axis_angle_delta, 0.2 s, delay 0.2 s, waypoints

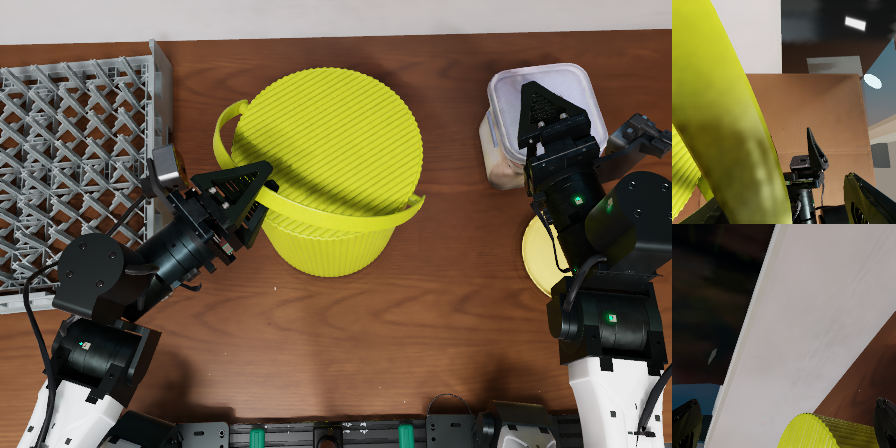R 360 -245 377, 98 17 -14, -7 -37 -93, 79. L 289 56 374, 64 -77 3, -1 3 100, 45. Camera 66 -15 885, 32 -1 -95, -3 -100 0

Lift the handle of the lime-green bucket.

right position: -1.8 1.9 2.3; rotation: 0.86 -0.29 -0.42 17.7; gripper: 7.9
left position: 4.3 -3.7 3.8; rotation: 0.06 0.00 1.00 6.8; gripper: 4.5
